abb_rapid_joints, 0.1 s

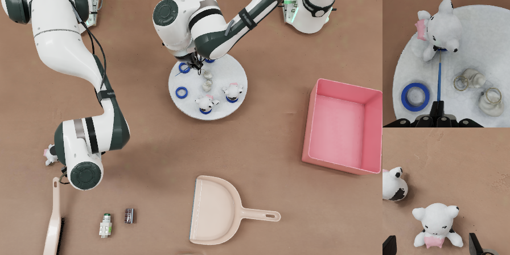R joints 33 63 -26 -52 6 86 159, 641 -370 96, -35 -39 -85, -60 79 -12, 84. L joints -26 35 -39 -97 18 110 151, 306 8 151, -18 16 -97, 66 75 0, 3. Camera 871 32 1047, -34 -2 -94, 0 100 -2
T_ROB_R: MoveAbsJ [33.0,63.1,-25.8,-52.1,6.4,85.8,159.0], vmax, fine, tool0;
T_ROB_R: g_MoveTo 83.8;
T_ROB_L: MoveAbsJ [-26.4,34.9,-39.0,-97.1,17.6,110.1,151.4], vmax, fine, tool0;
T_ROB_L: g_MoveTo 3.4;

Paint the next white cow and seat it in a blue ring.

T_ROB_R: MoveAbsJ [34.9,60.2,-26.0,-64.1,6.2,95.0,158.7], vmax, fine, tool0;
T_ROB_R: g_MoveTo 84.2;
T_ROB_L: MoveAbsJ [-28.7,38.7,-38.1,-87.7,18.6,104.3,152.3], vmax, fine, tool0;
T_ROB_L: g_MoveTo 0.0;
